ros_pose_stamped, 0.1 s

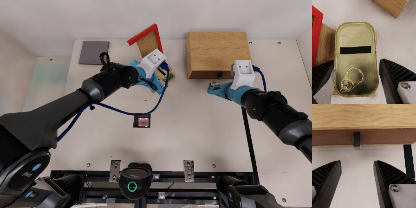R 370 -284 63, 57 -1 -82, -1 -100 0, 48. L 412 -28 47, 39 -42 -82, -74 -68 0, 61. Camera 142 -26 585, 28 1 -96, 0 -100 -1
right_pose: {position: {x: 0.3700, y: -0.2835, z: 0.0633}, orientation: {x: 0.954, y: -0.004, z: 0.299, w: 0.004}}
right_gripper: {position: 0.0478}
left_pose: {position: {x: 0.4123, y: -0.0280, z: 0.0469}, orientation: {x: 0.873, y: -0.383, z: 0.276, w: 0.119}}
left_gripper: {position: 0.0613}

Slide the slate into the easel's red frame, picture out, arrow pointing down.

right_pose: {position: {x: 0.3699, y: -0.2836, z: 0.0634}, orientation: {x: 0.954, y: -0.004, z: 0.299, w: 0.004}}
right_gripper: {position: 0.0480}
left_pose: {position: {x: 0.4143, y: -0.0290, z: 0.0493}, orientation: {x: 0.876, y: -0.377, z: 0.278, w: 0.121}}
left_gripper: {position: 0.0680}
